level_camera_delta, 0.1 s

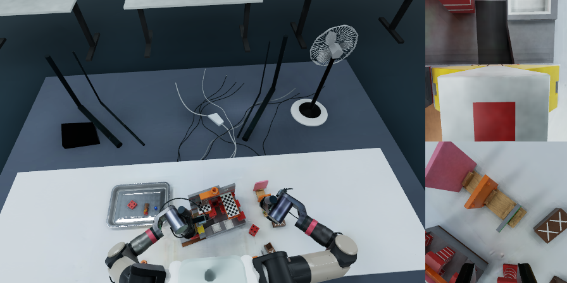R 269 1258 459, -3 94 34, 76 24 -60, 40. L -134 1369 388, 24 97 10, 33 1 -94, 16. Camera 1426, -1 82 57, 100 2 0

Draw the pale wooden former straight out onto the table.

R500500500500500500499 L497500499500500500496
